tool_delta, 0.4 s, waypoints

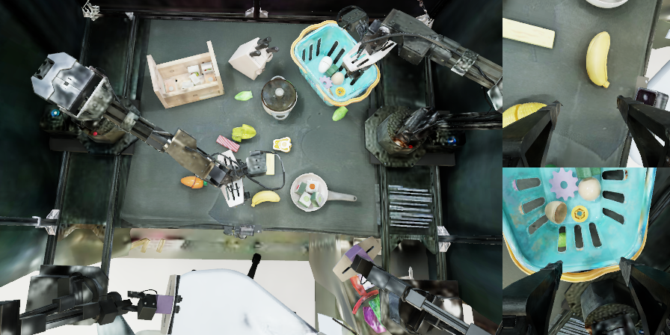R 319 811 449, 5 100 8, 84 -8 53, 58. L -9 900 124, 44 89 -7, 23 -18 -96, 58. Camera 994, 1 98 20, 100 -1 0

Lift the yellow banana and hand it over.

R505500493501502500500 L505525527512483485500
